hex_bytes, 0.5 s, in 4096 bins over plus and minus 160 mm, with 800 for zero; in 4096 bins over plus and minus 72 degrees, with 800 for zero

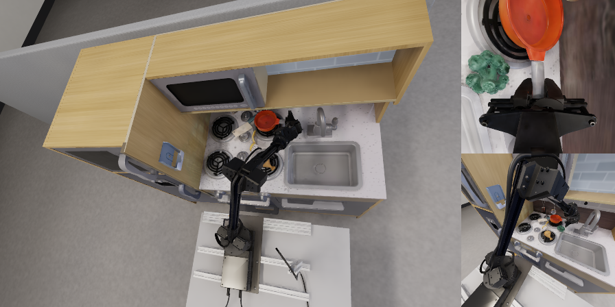R -46 860 458, -7 76 65, 17 -63 76, 17. Camera 922, -29 88 37, 95 31 0

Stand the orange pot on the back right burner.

7FF7C3834800800800FFF
